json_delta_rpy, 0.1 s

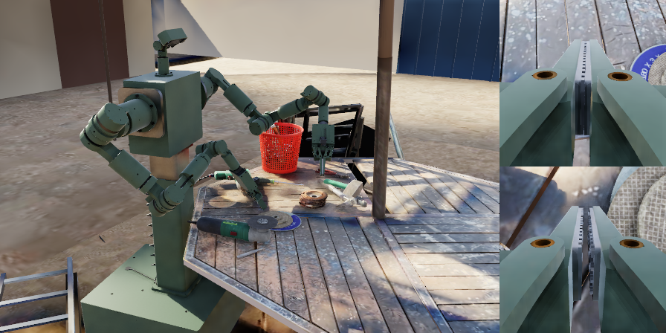R 386 79 35, 36 41 -84, 75 -66 0, 3. L 621 128 199, 17 -72 -67, -98 -22 0, 0. Camera 937 -1618 861, -32 88 -34, 94 34 0

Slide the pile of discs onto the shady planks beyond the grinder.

{"left": {"grip": 0.47}}
